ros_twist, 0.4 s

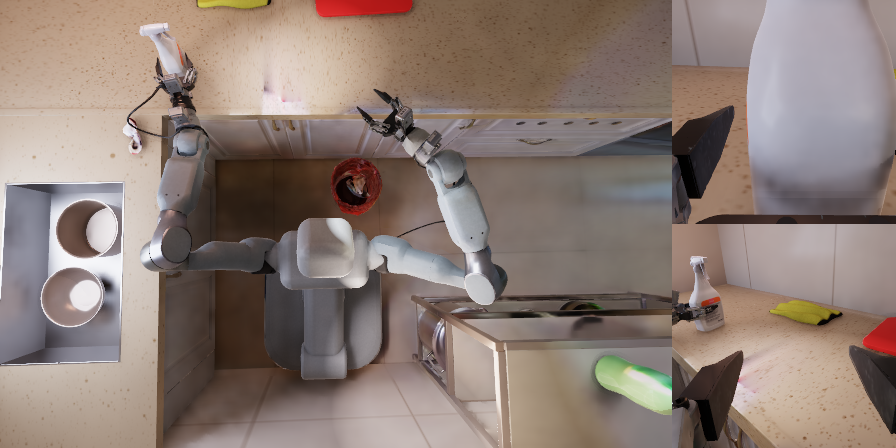R 444 -131 996, 70 71 -8, 71 -70 0, 71. L 644 469 877, 97 22 0, 22 -97 -1, 85. Camera 20 8 1942, 8 -4 -100, -3 -100 4

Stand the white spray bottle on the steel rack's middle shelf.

right_twist: {linear: {x: 0.000, y: 0.000, z: 0.000}, angular: {x: 0.00, y: 0.00, z: 0.00}}
right_gripper: {position: 0.070}
left_twist: {linear: {x: -0.001, y: -0.001, z: -0.002}, angular: {x: 0.00, y: 0.01, z: 0.00}}
left_gripper: {position: 0.017}
